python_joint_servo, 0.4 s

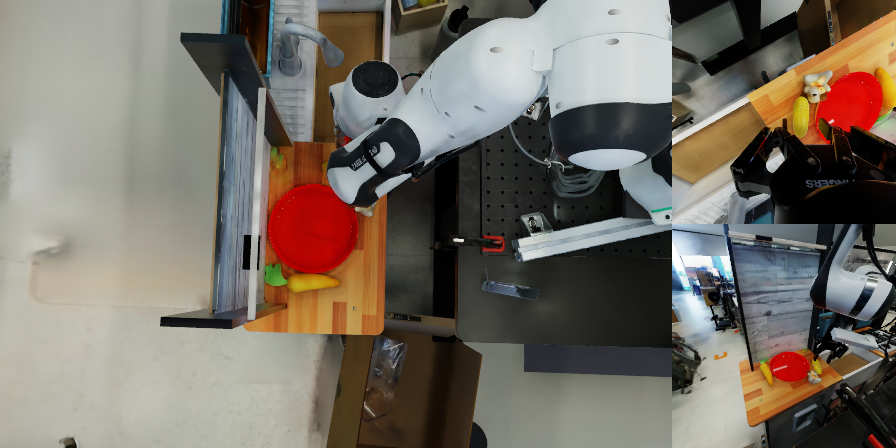R joints -2 50 4 -117 50 168 -25, 536 4 59, 8 21 -97, 40 89 23, 57. Camera 547 225 1275, 1 -9 -100, -100 -7 0
arm.servo_j([-0.040, 0.875, 0.064, -2.050, 0.879, 2.932, -0.433])
arm.gripper.move(0.057)

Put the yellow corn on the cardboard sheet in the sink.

arm.servo_j([-0.018, 0.950, 0.060, -1.991, 0.887, 2.971, -0.414])
